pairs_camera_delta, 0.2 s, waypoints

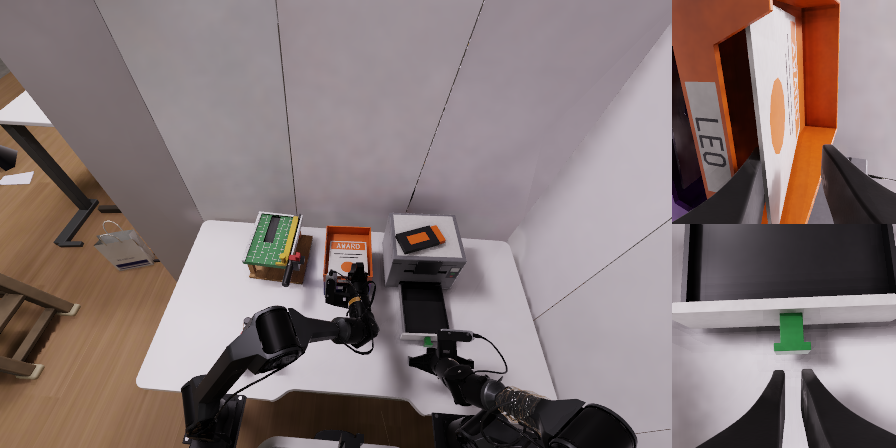R 268 361 892, 0 10 99, 100 4 -1, 9. L 56 141 954, -3 -52 85, 6 -85 -52, 30. Camera 972, 2 -62 -79

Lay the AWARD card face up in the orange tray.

R: rotation rx=+0.0 ry=+0.0 rz=+0.1 grip=+1 | L: position x=-3 y=+10 z=-28 rotation rx=+0.4 ry=-0.5 rz=-1.0 grip=+1
